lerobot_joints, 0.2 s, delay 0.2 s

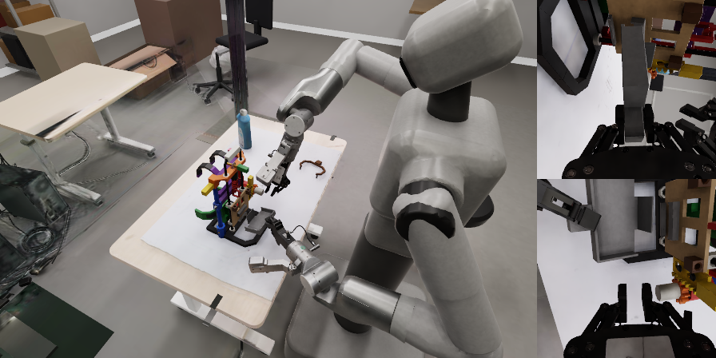R joints 94 24 -104 -108 76 63 0, 375 22 170, 23 23 -95, 97 -7 22, 14. L joints 38 13 5 -116 -96 25 1, 342 96 105, 81 -54 -23, 23 -7 97, 17. Camera 95 614 844, 32 -65 -69, -90 -44 0
{"right_j1.pos": 93.7, "right_j2.pos": 24.4, "right_j3.pos": -104.0, "right_j4.pos": -107.6, "right_j5.pos": 76.1, "right_j6.pos": 62.8, "right_j7.pos": 0.0, "right_grip.pos": 21, "left_j1.pos": 37.8, "left_j2.pos": 12.8, "left_j3.pos": 5.3, "left_j4.pos": -116.1, "left_j5.pos": -95.6, "left_j6.pos": 24.5, "left_j7.pos": 0.5, "left_grip.pos": 25}

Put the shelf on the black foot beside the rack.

{"right_j1.pos": 96.6, "right_j2.pos": 18.6, "right_j3.pos": -110.8, "right_j4.pos": -103.2, "right_j5.pos": 80.7, "right_j6.pos": 59.2, "right_j7.pos": 0.2, "right_grip.pos": 22, "left_j1.pos": 33.8, "left_j2.pos": 10.3, "left_j3.pos": 6.6, "left_j4.pos": -113.3, "left_j5.pos": -97.6, "left_j6.pos": 24.3, "left_j7.pos": 5.3, "left_grip.pos": 0}
